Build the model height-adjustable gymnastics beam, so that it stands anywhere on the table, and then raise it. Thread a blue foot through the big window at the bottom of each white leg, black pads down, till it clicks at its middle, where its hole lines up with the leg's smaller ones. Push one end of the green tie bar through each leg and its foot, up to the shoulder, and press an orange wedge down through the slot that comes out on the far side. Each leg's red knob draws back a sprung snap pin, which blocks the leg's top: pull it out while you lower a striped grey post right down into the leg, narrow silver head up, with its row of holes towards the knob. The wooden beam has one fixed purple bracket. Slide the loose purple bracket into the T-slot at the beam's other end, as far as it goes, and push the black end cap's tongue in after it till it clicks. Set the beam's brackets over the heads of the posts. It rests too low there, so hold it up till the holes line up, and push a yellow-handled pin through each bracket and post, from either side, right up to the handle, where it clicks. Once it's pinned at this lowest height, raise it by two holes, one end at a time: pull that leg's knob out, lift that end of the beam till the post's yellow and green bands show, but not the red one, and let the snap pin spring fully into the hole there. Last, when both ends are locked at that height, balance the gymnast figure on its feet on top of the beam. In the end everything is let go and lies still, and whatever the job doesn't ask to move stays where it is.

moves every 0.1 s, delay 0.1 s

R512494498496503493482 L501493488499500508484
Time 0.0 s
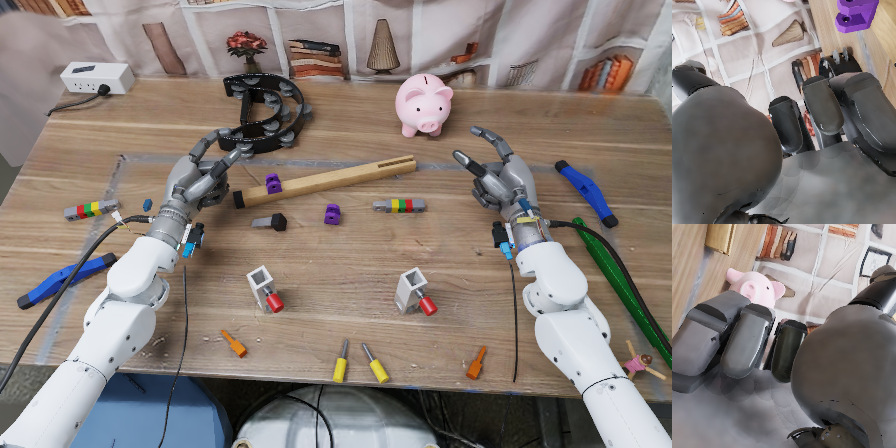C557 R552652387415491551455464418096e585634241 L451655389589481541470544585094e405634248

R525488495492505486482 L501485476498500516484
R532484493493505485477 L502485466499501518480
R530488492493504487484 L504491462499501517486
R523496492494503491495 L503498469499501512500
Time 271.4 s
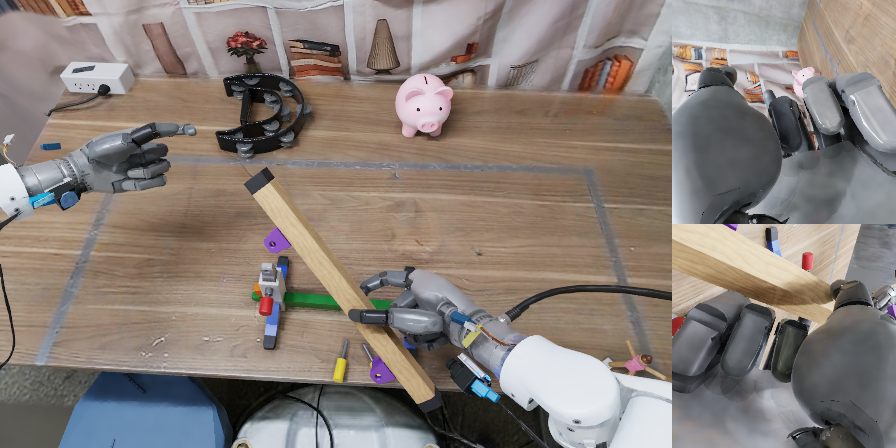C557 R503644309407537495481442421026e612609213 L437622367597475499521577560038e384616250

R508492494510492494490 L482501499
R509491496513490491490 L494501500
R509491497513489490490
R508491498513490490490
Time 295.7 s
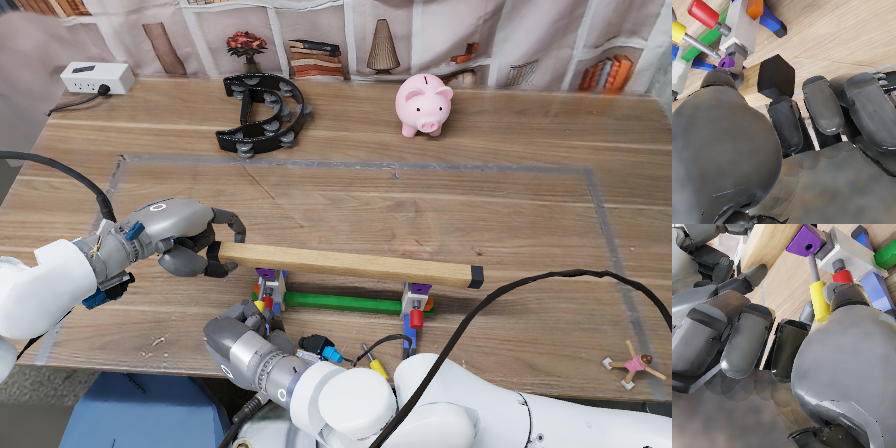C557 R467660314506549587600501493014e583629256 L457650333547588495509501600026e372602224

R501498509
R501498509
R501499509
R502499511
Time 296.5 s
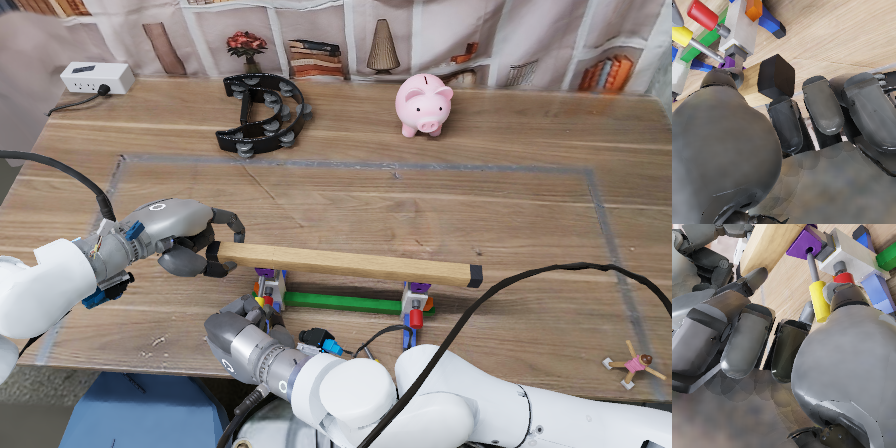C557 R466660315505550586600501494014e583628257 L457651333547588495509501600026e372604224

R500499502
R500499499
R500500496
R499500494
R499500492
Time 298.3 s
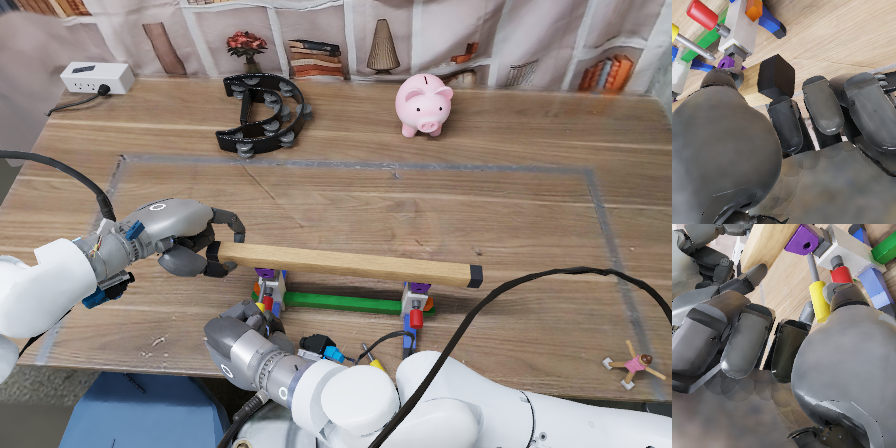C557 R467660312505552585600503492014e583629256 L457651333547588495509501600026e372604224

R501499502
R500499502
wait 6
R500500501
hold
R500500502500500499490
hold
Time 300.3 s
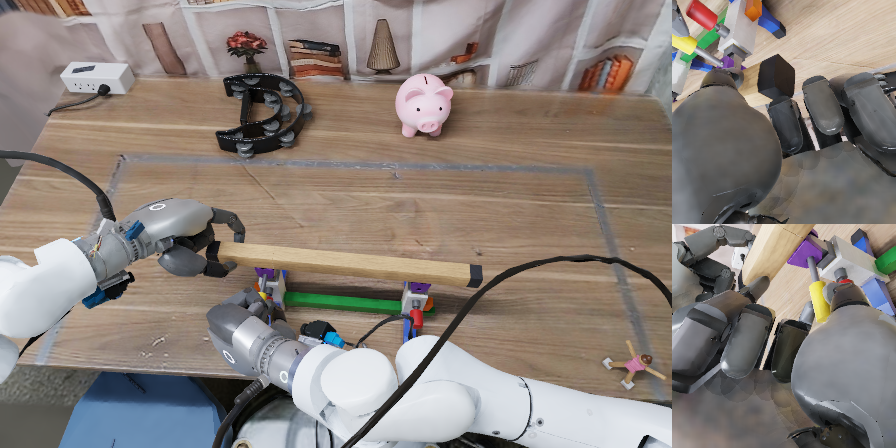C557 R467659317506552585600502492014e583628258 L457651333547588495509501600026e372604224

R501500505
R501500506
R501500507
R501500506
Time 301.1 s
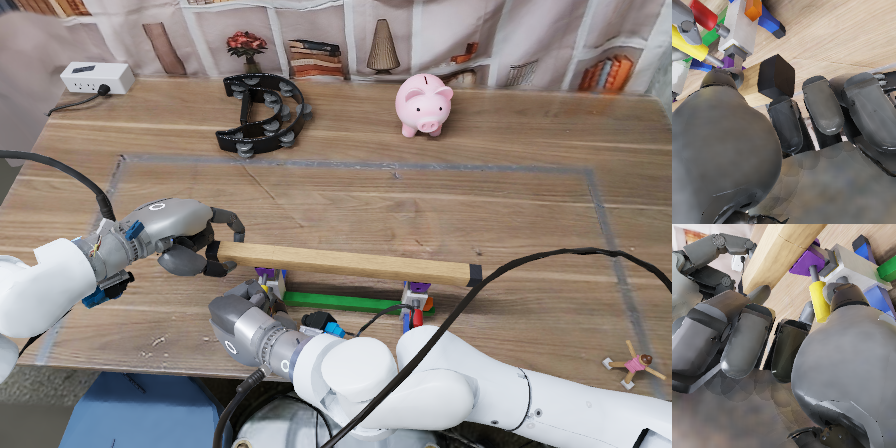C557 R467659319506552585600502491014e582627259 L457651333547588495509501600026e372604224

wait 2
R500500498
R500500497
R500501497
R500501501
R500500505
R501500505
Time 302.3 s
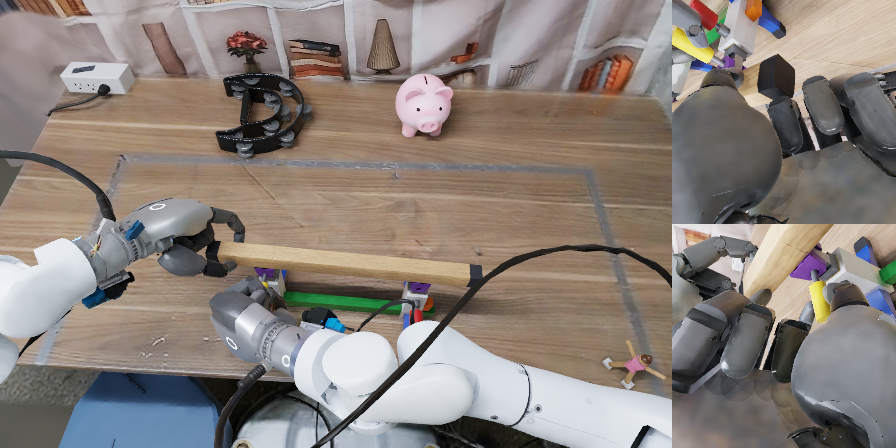C557 R467659321506552585600502492014e583627260 L457651333547588495509501600026e372604224

R501500508
R501500506
R501500507
R500500508
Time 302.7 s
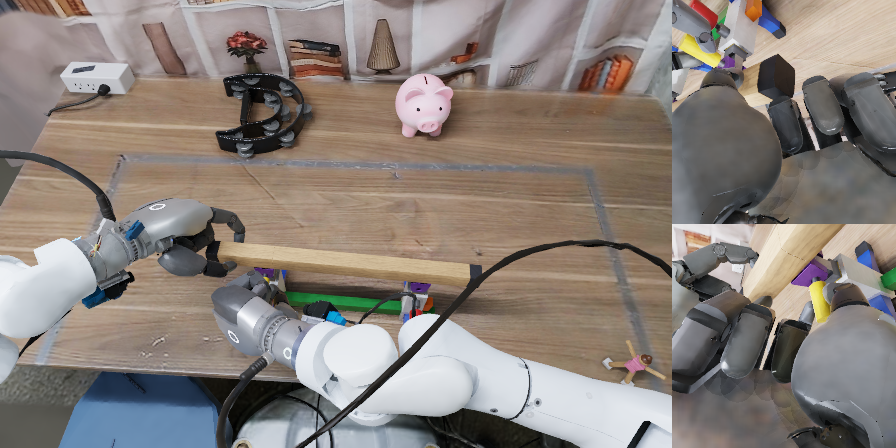C557 R468659323506552585600502492014e583626261 L457651333547588495509501600026e372604224

R501500507
R501500505
R501500505
R501500504
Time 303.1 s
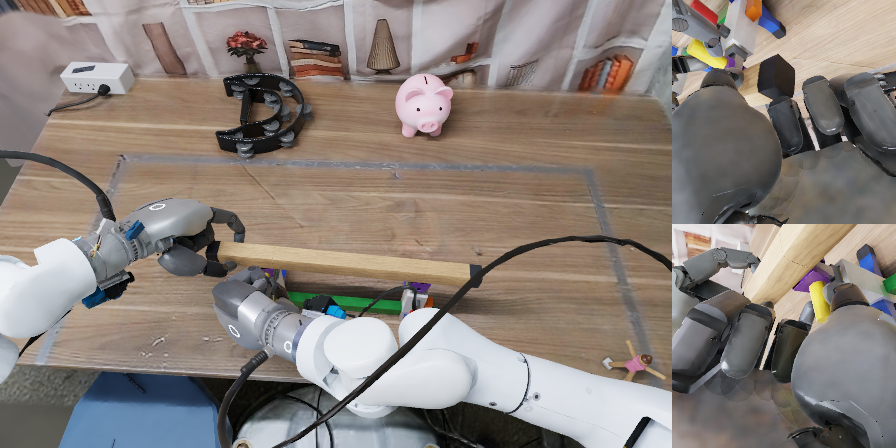C557 R468659325506552585600502492014e582626262 L457651333547588495509501600026e372604224

R501500504
R501500504
R501500504
R501500504
R501500503
R501500503
R501500504
R501500501
R501500499
R501500499500500500516
R501500500500500500516
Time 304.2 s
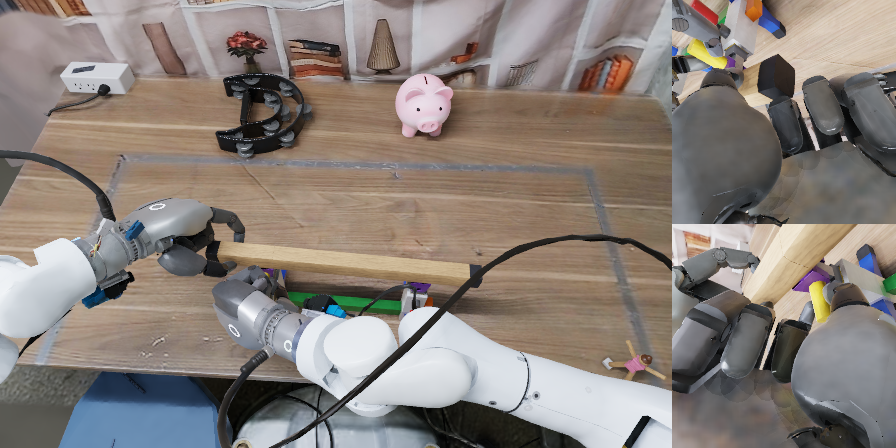C557 R468659325506552585600502492014e582626262 L457651333547588495509501600026e372604224

R501500500500500500511
hold
hold
hold
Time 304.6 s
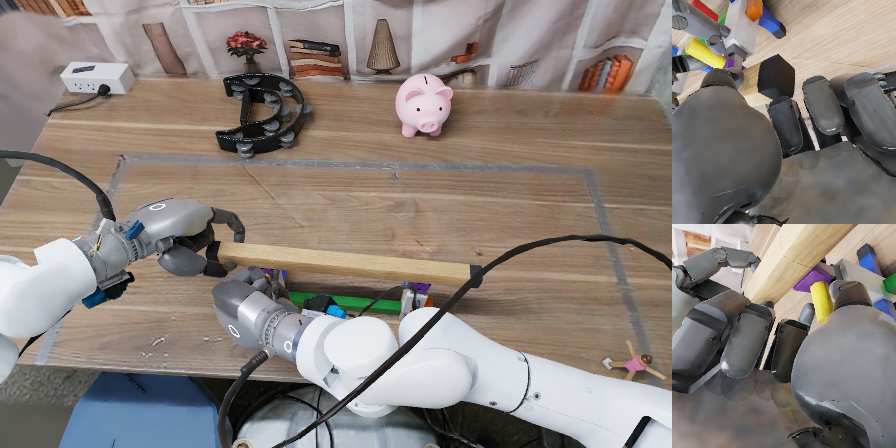C557 R468659325506552585600502492024e583626262 L457651333547588495509501600026e372604224

hold
R500499499
R500498498
R500487488
R500477479
R497480482
R497488489
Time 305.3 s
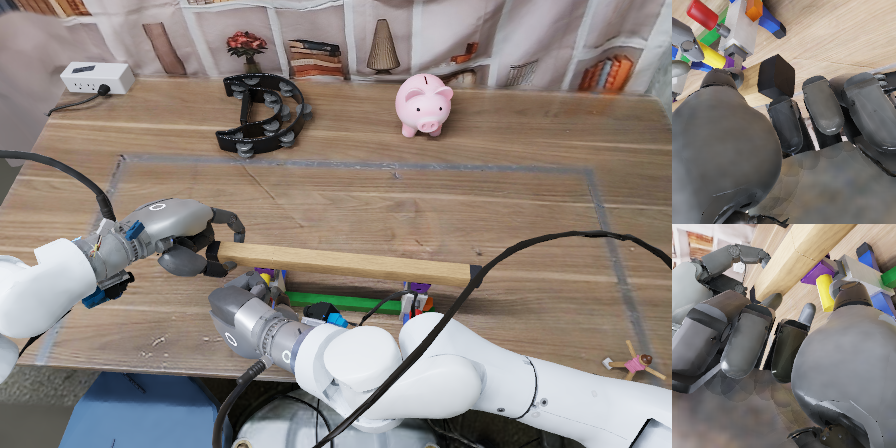C557 R468654320506552585600502492024e583626262 L457651333547588495509501600026e372604224

R500496495
R499498498
hold
hold
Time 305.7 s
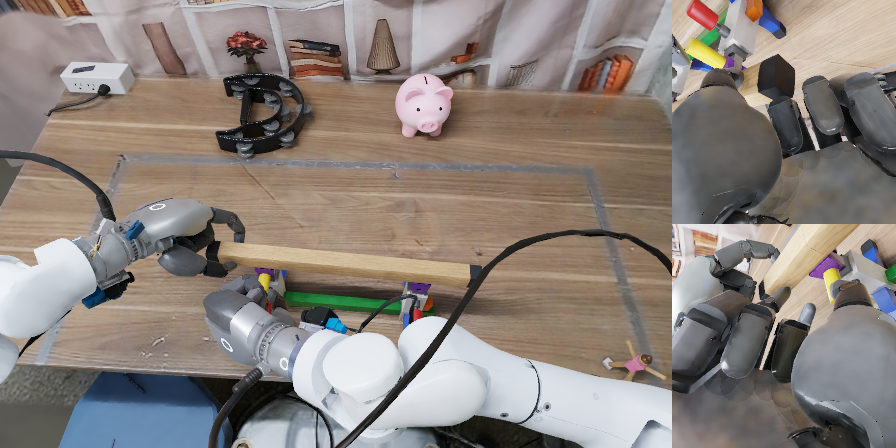C557 R467652318506552585600502492024e582626262 L457651333547588495509501600026e372604224

hold
L500500500499500500518
L500500500499500500518
L500500500500500500515
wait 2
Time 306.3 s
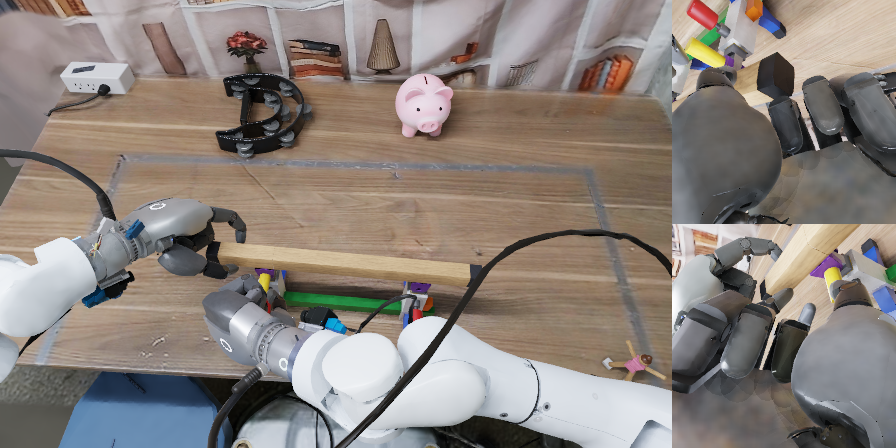C557 R467652318506552585600502492024e582626262 L457651333547588495509501600038e372604224

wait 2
L500498500
L500497500
L496483501
L492470502
L492473504
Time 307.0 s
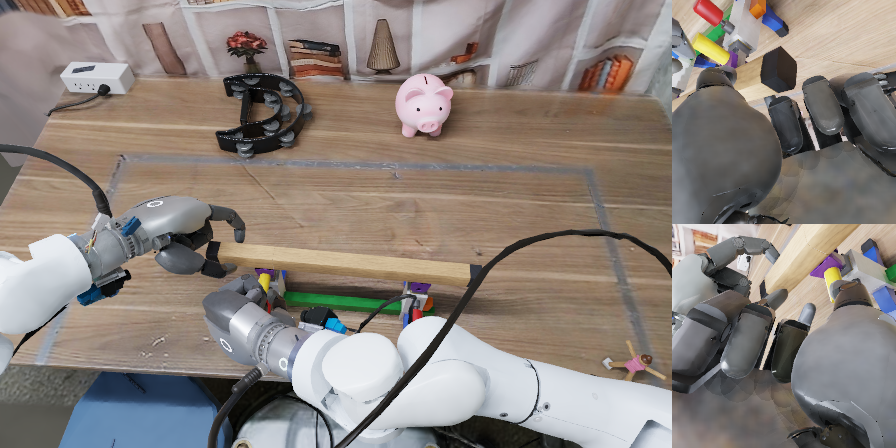C557 R467652318506552585600502492024e582626262 L456647333548588493509502600039e372603224

L494485503
L497495500
L499498500
hold
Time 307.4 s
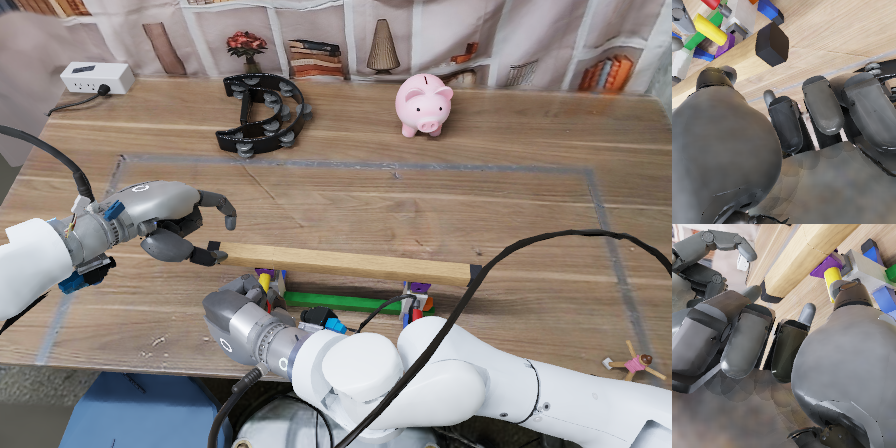C557 R467652318506552585600502492024e583625262 L455641333548588495509501600039e371602224

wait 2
R510499489497496500500
R521498478494492499500
R526494476495491498500
R515492486498494499500
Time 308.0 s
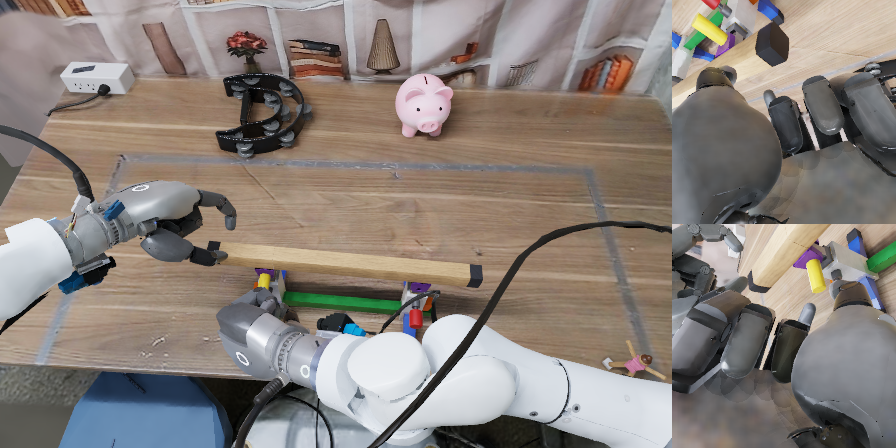C557 R473653311500558581600500499024e589622260 L455641333548588495509501600039e371602224

R517497490498495499506
R525504485496493499506
R532507485496492499500
R520504489497495499500
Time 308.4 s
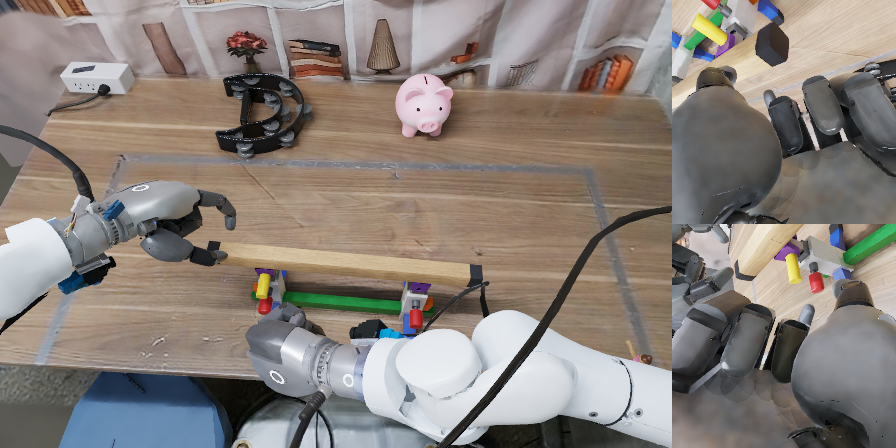C557 R481654305493563578600499509028e600614256 L455641333548588495509501600039e371602224

R520506490498496499500
R525510487497494500500
R531515487496494498500
R519509491497496499500
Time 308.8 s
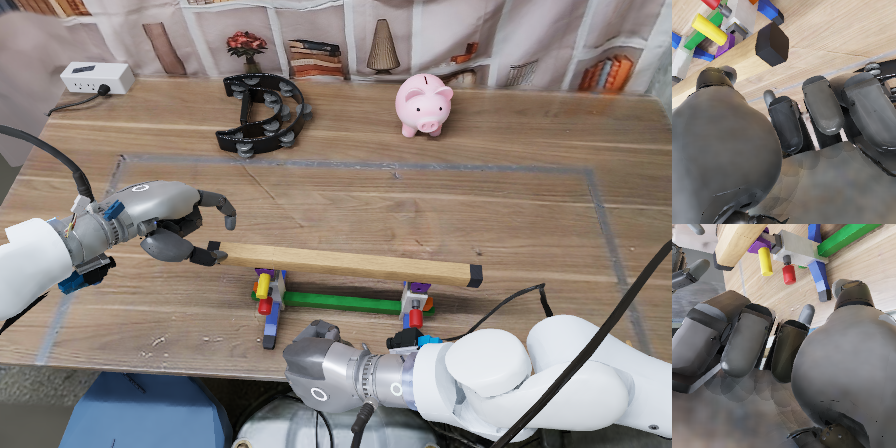C557 R491658300488566574599499517029e610604249 L455641333548588495509501600039e371602224

R519511492497495499500
R525516491496494499500
R531521492495494498500e512480480
R520514494496496499500e506491486
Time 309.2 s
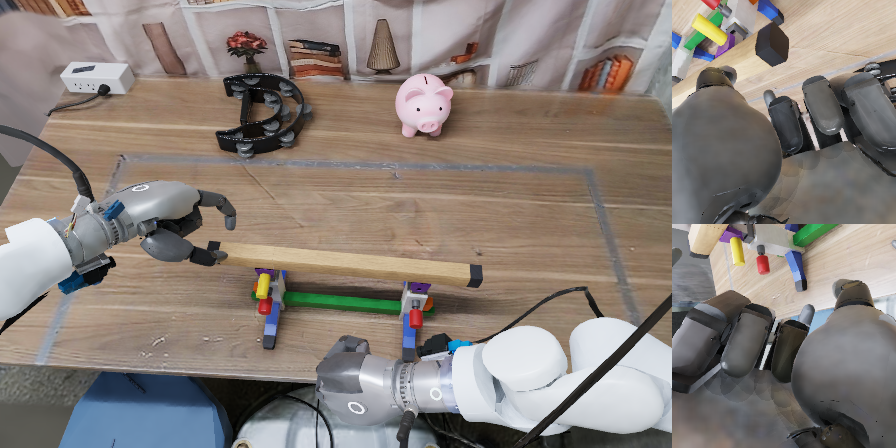C557 R500663296483570569597498526029e616595243 L455641333548588495509501600039e371602224

R520517497497496499500
R522521497496494499500
R524524497495494498500
R519519497496495498500
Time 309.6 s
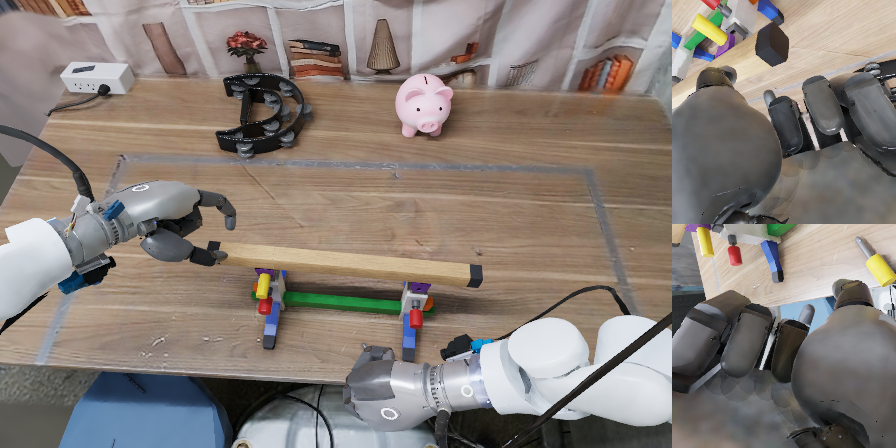C557 R509670294478574564594499534029e618592239 L455641333548588495509501600039e371602224

R514518499496496498500
R510516500496497499500e497512498
R507512502497497500500e496513498
R506510502
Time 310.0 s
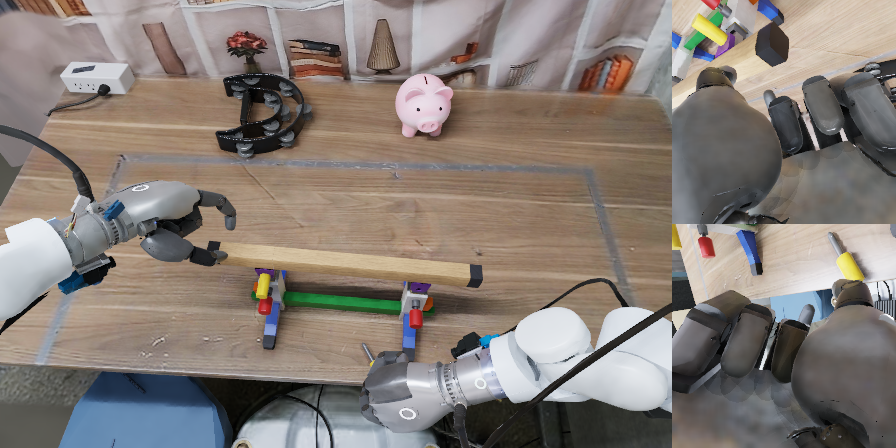C557 R513677293476578558592499539029e617594239 L455641333548588495509501600039e371602224

R505508502499499499500
R503507500498498499500
R503507500498498500500
R504507502499498500500
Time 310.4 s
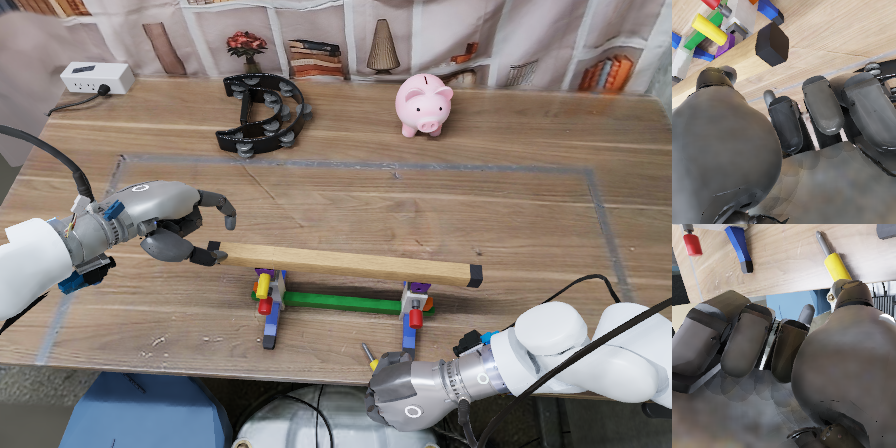C557 R515680293475579556591500542029e616597239 L455641333548588495509501600039e371602224

R503507501e497510498
R501503500e497509497
hold
hold
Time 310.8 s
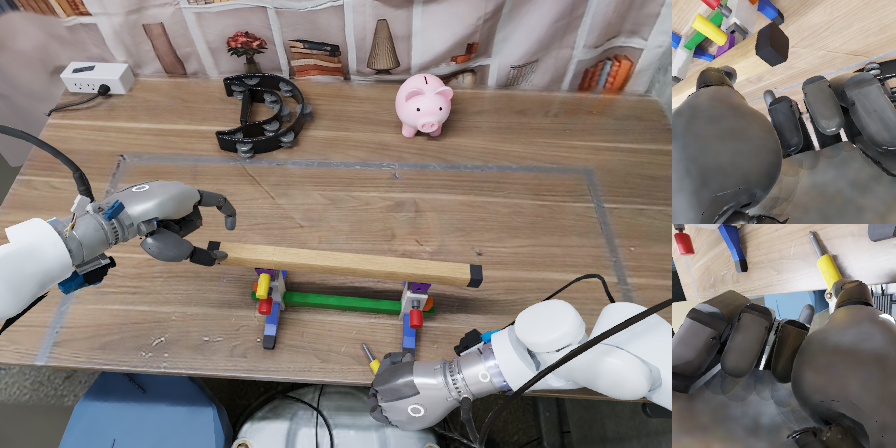C557 R516682294474580555590500543029e615599238 L455641333548588495509501600039e371602224

hold
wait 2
R497512507500499500500
R493523514500498499500
R493523514
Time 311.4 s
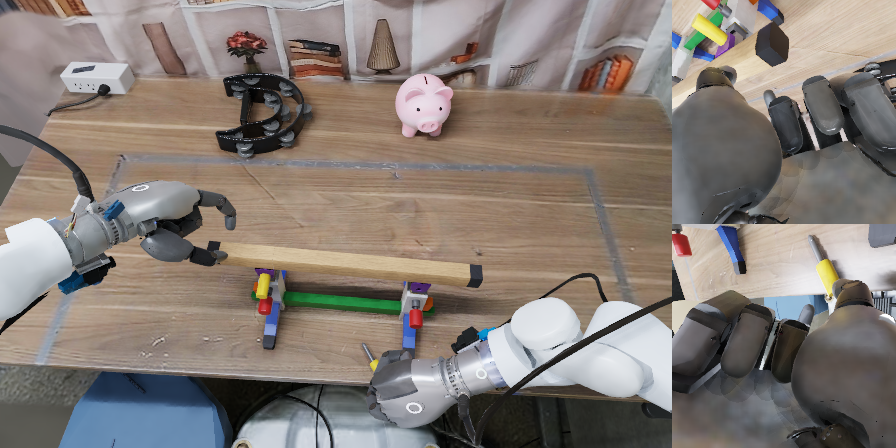C557 R515685296473579555590499544029e614602239 L455641333548588495509501600039e371602224

R495517511
R498510507
R499506504
R500503502501500500488
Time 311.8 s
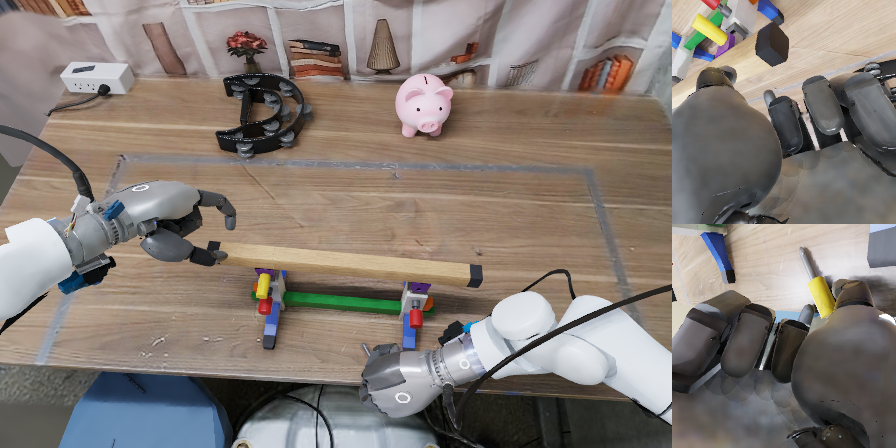C557 R513691299474580554589499545029e610608242 L455641333548588495509501600039e371602224

R500502502501500500488
R501502500500500500477
R501501500500500500483
R500500500500500500489
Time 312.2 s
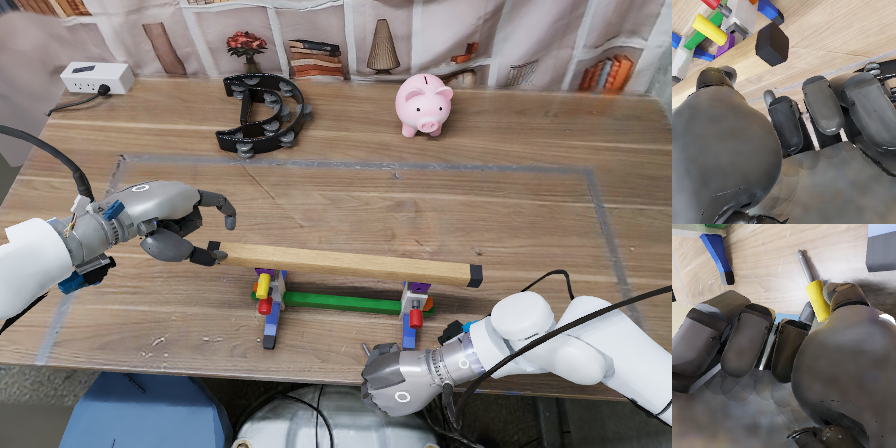C557 R513692300474579555589499545014e610609242 L455641333548588495509501600039e371602224

R500500500500500500489
R500500500500500500489
R500498500
R500496500
R500481500
R500467502
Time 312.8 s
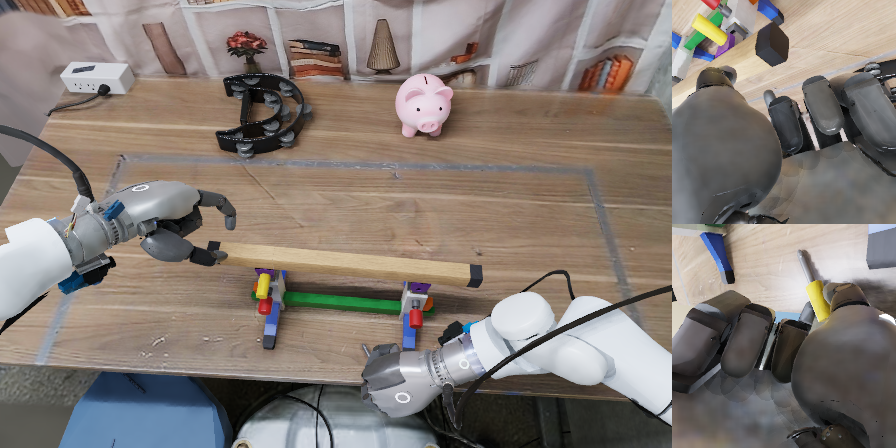C557 R514691299474580554590500545014e610608242 L455641333548588495509501600039e371602224

R500470505
R500479505
R500490502
R500495503
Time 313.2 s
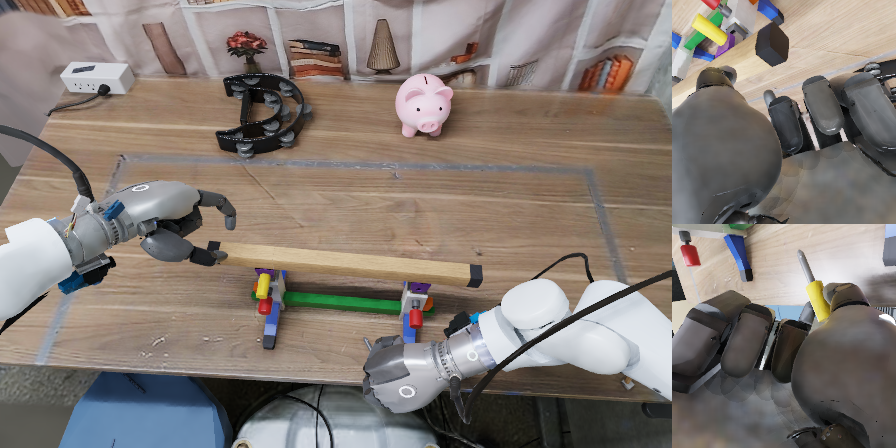C557 R514682299473580554590500545014e612604243 L455641333548588495509501600039e371602224

R500498502
R500498502
R500498502
R500498502
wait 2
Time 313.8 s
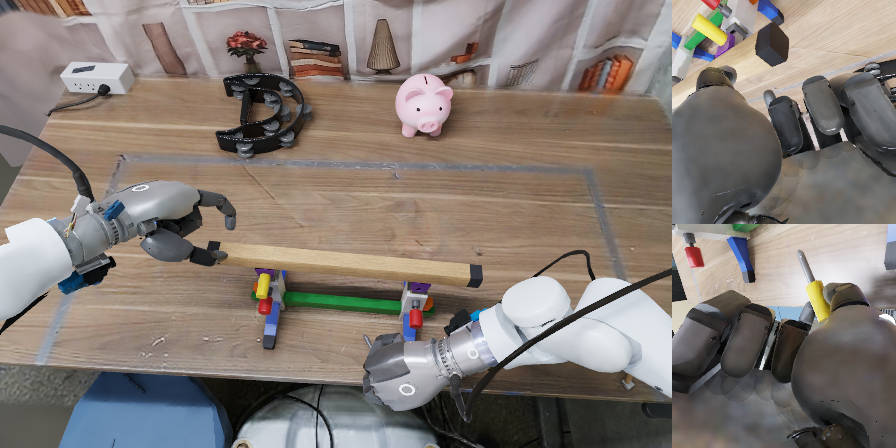C557 R514681300473579555589499545014e613603242 L455641333548588495509501600039e371601225

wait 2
R504487500501508502490 L518486499500500504500
R509474500503516503490 L536471498501500508500
R511475500504515503490 L546472496502502507500
R509480499503512503490 L543485495502502505500e503501539
R509483499503511502490e509470481 L540493496501502504500e510514540
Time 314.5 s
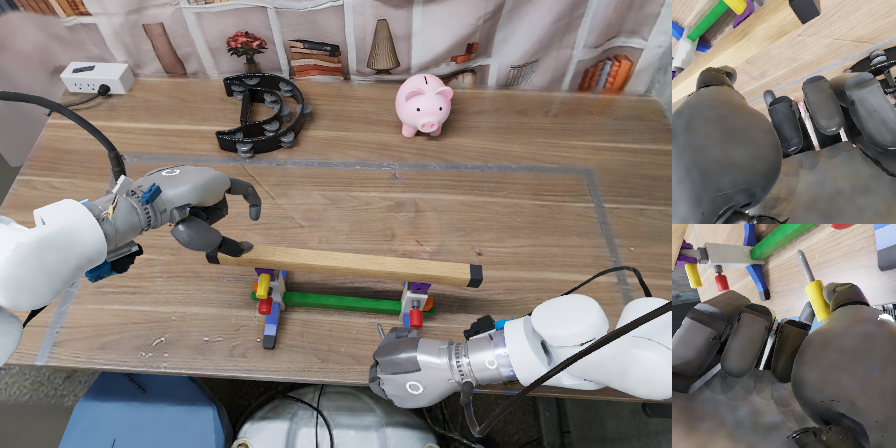C557 R517672301482576562596502527014e618593235 L466633333539592496507501600039e370596236

R506490498502507501490e504483486 L531494496
R505490499502507502490 L530497496500502502500
R509487503502511503490 L534502497500501504500
R510485503502512502490 L544502494500502503500
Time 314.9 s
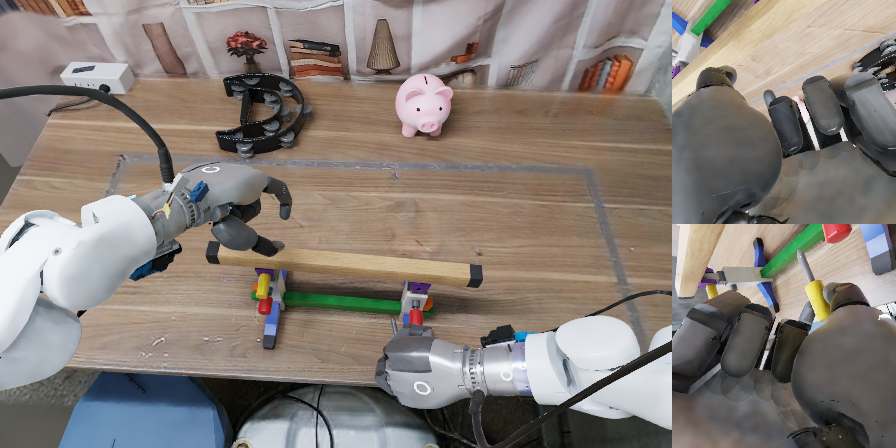C557 R520667300488574566599504514014e620585228 L478632332535594497507501600039e375601249

R509489504502508501490e499516470 L532502494
R508490507503508502490e497533467 L530506493499503502500
R506491507502510503490 L528509497500501504500
R506491506501509502490 L530511494499502503500
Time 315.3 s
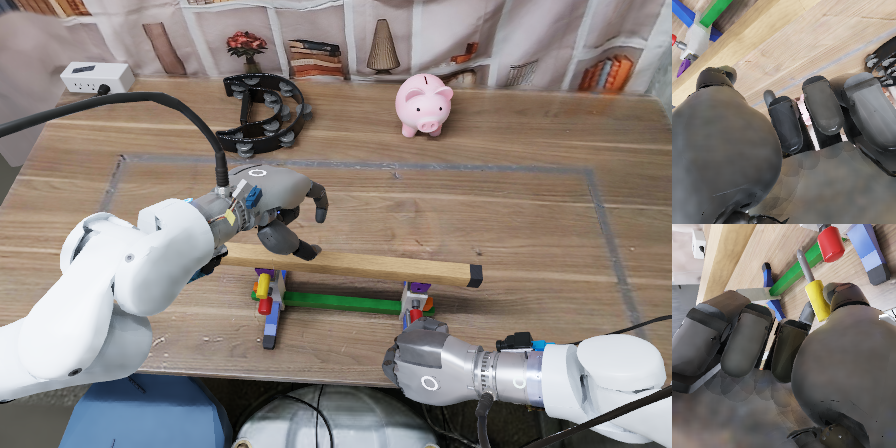C557 R524663302495572569600506501014e619590217 L490633331531595498508500600039e383607262

R505494505501507501490e494521482 L525511494499502503500
R503496504501505501490e493523483 L518508497
R500497502501503501490 L514508498500501502500e516510509
R500498502 L510508499e514511505
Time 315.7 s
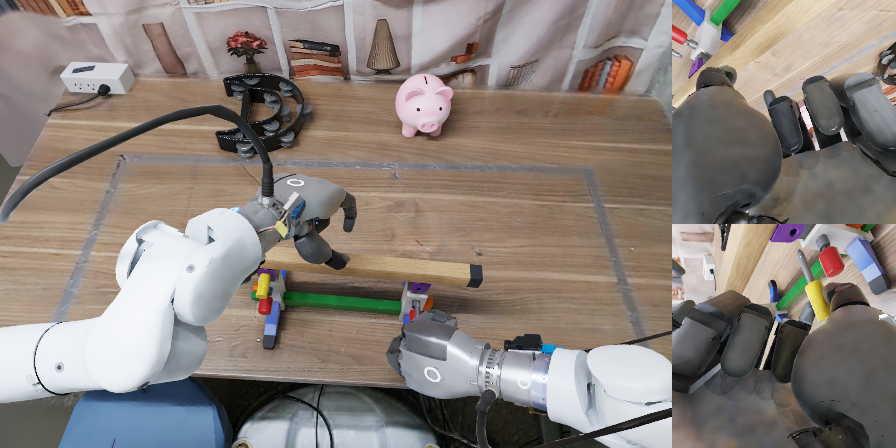C557 R525660304500571571599508492014e617597211 L498636330528596497509500600039e392610271

R501499501500501501490 L509509498
Re497508495 L507507498499500502500
R501501500500502500490e496509495 L507506499
R500500501 L508505499e509506503
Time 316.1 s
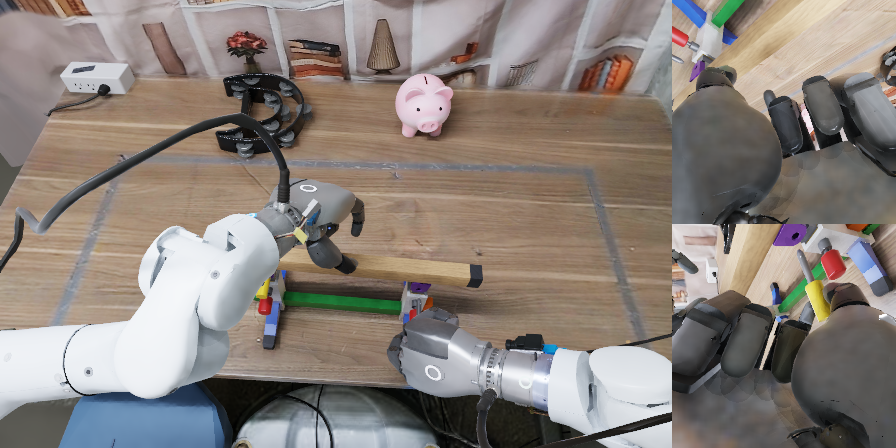C557 R526660305501570571599508490014e616599209 L501638329526597497509501600039e396613272

L506506499
L504505499500501501500
L502502500
hold
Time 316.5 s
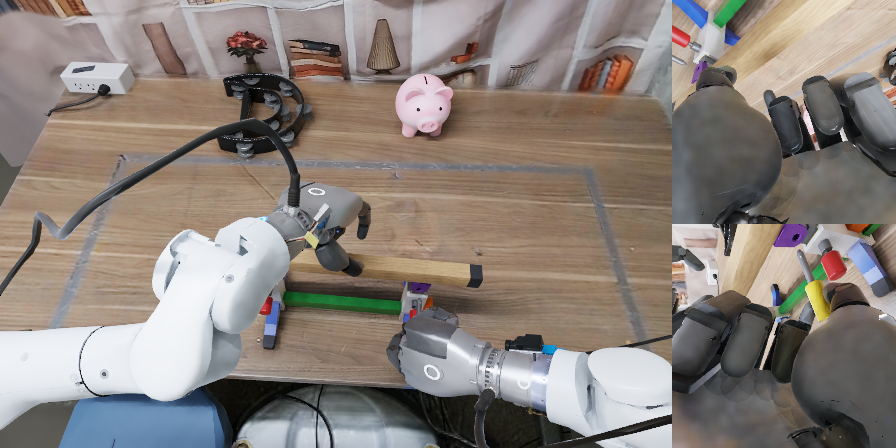C557 R526660305502570571599508490014e616600209 L503640329525597497510501600039e398614273

hold
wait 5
R501500502 L503510499
R501499503 L506517499
R502500504 L506521496
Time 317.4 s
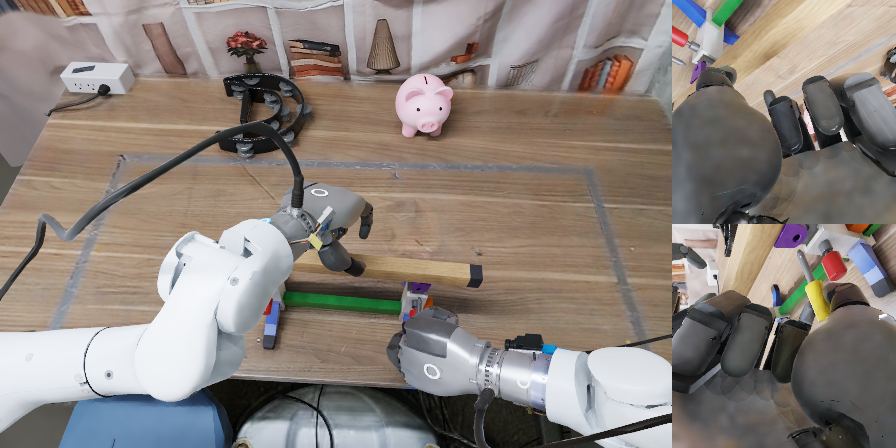C557 R526660305502570571599508490014e616600209 L504642329525597498510500600039e398615273

R501500502 L504515497
R501500503500499500490 L503512498
R501500503 L503510500e506511493
R502501504e498505502 L502510499e506511492
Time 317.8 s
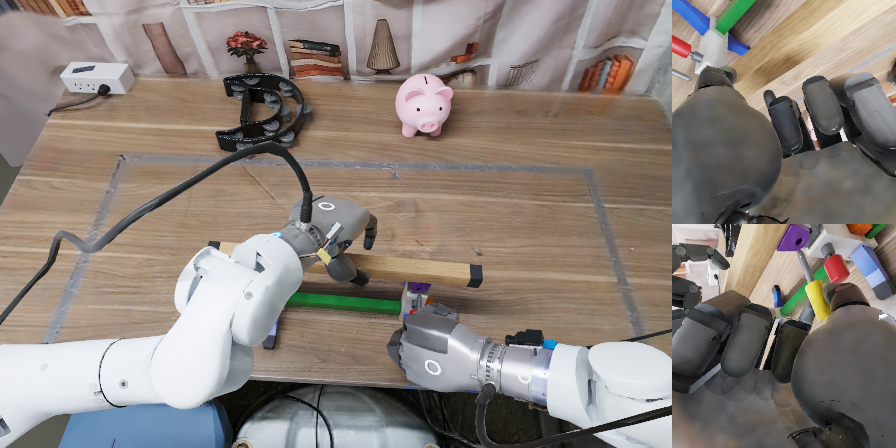C557 R526659306501570571599508490014e616600210 L506647328524597498510500599039e400618271

R502501502e498506500 L500506499
L500504501
L501505501
L501506500
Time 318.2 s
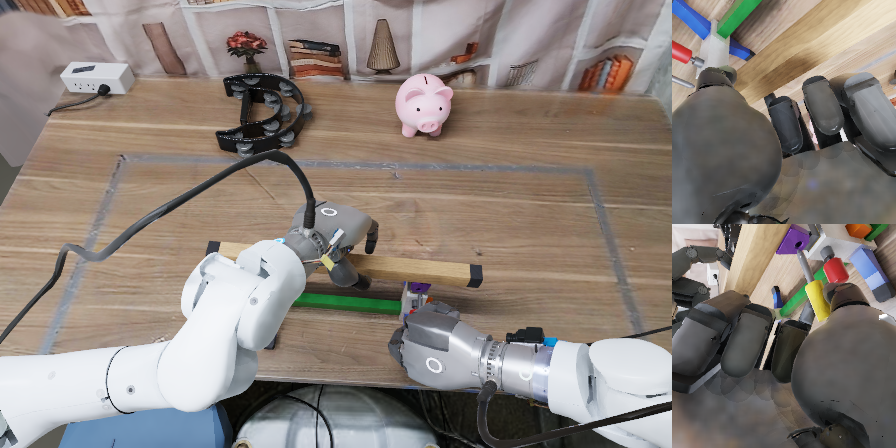C557 R526660307501570571599508490014e615601210 L506650328524597497510500599039e401620269

L501504499500500501491
L501502500500500501491e504505498
Le503504497
hold
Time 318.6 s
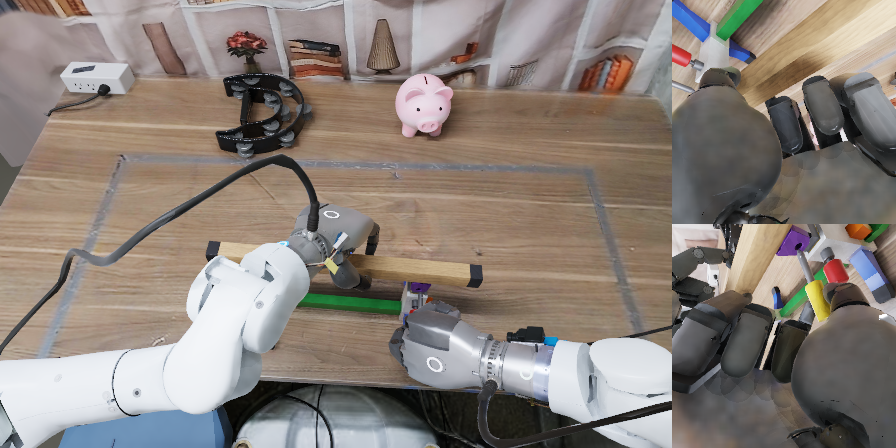C557 R526660307501570571599508490014e615601210 L507651328523597497510500599032e401621268

hold
hold
L499499500500499499469
L499499500500499499469
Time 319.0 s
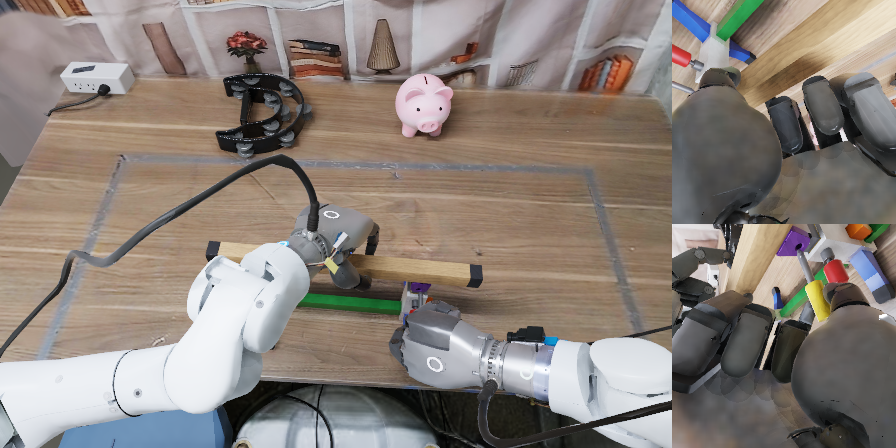C557 R527660307501570571599508490014e615601210 L507651328524597497510500599029e402622268

L500500500500500500476
L500500500500500500476
L500500500500500500476
L500499500
L500498500500500499490
L500497500500500498490
